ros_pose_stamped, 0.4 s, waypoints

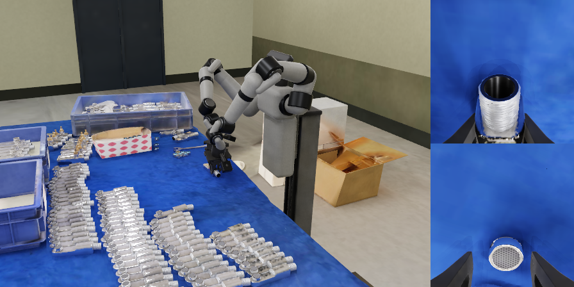R 279 -32 21, 0 0 -100, -41 91 0, 39. L 321 71 23, 3 -29 -96, 100 7 1, 28. Camera 910 1703 780, -32 -88 -34, -94 34 0
right_pose: {position: {x: 0.2786, y: -0.0324, z: 0.0215}, orientation: {x: 0.211, y: -0.977, z: 0.001, w: 0.002}}
right_gripper: {position: 0.0394}
left_pose: {position: {x: 0.3210, y: 0.0706, z: 0.0227}, orientation: {x: 0.676, y: 0.722, z: -0.095, w: 0.111}}
left_gripper: {position: 0.0284}

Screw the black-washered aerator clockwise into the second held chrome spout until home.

right_pose: {position: {x: 0.2787, y: -0.0313, z: 0.0147}, orientation: {x: 0.217, y: -0.976, z: 0.001, w: -0.003}}
right_gripper: {position: 0.0402}
left_pose: {position: {x: 0.3210, y: 0.0707, z: 0.0228}, orientation: {x: 0.676, y: 0.722, z: -0.096, w: 0.110}}
left_gripper: {position: 0.0157}
